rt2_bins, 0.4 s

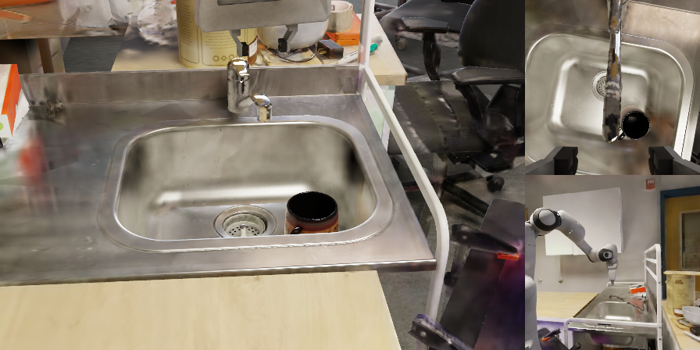R 541 -69 375, 0 0 -100, -73 -68 0, 51. Camera 95 757 751, 40 -74 -54, -88 -48 0

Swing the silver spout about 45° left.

0 137 118 103 128 128 122 84
